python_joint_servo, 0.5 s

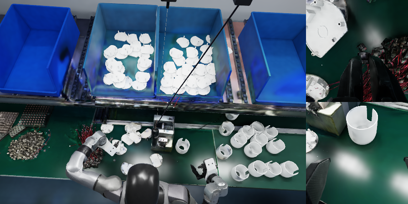R joints 14 -38 -65 -49 10 79 85, 171 -269 157, 73 35 -59, 39 -92 -6, 81. L joints -80 91 -82 -2 -5 -17 -73, 245 247 81, 0 -1 -100, -82 57 -1, 8. Camera -112 -16 1117, 56 1 -83, 6 -100 3
right.servo_j([0.245, -0.662, -1.127, -0.849, 0.179, 1.382, 1.479])
right.gripper.move(0.081)
left.servo_j([-1.400, 1.591, -1.438, -0.031, -0.094, -0.302, -1.277])
left.gripper.move(0.008)

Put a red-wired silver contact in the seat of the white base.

left.servo_j([-1.384, 1.665, -1.444, -0.212, -0.023, -0.403, -1.236])
left.gripper.move(0.002)
